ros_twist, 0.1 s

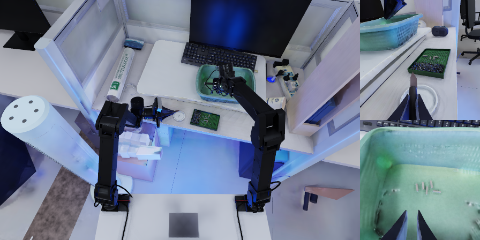R 548 -183 88, 67 2 -74, -2 -100 -5, 13. L 435 56 -8, 14 -99 -9, -99 -13 -7, 11. Camera -134 29 873, 51 -2 -86, 0 -100 2

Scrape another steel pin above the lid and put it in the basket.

right_twist: {linear: {x: -0.125, y: 0.033, z: 0.049}, angular: {x: 0.09, y: -0.24, z: -0.15}}
right_gripper: {position: 0.013}
left_twist: {linear: {x: 0.000, y: 0.000, z: 0.000}, angular: {x: 0.00, y: 0.00, z: 0.00}}
left_gripper: {position: 0.000}
